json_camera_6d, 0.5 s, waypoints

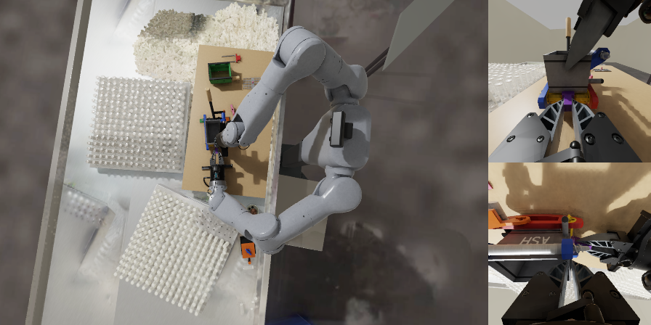R -129 -87 1005, -48 9 87, 9 99 -5, 3. L -130 -59 1066, -8 -96 27, 100 -9 1, 10. Camera 1167, 0 -7 -100
{"right": {"position": [-0.129, -0.087, 1.005], "rotation": [0.872, -0.052, 0.487, 0.087, 0.995, -0.049], "gripper": 0.003}, "left": {"position": [-0.130, -0.059, 1.066], "rotation": [-0.018, -0.272, -0.962, 0.996, -0.086, 0.005], "gripper": 0.010}}

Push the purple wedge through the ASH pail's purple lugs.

{"right": {"position": [-0.129, -0.085, 1.005], "rotation": [0.872, -0.053, 0.487, 0.087, 0.995, -0.049], "gripper": 0.000}, "left": {"position": [-0.130, -0.068, 1.066], "rotation": [-0.022, -0.271, -0.962, 0.997, -0.075, -0.001], "gripper": 0.000}}
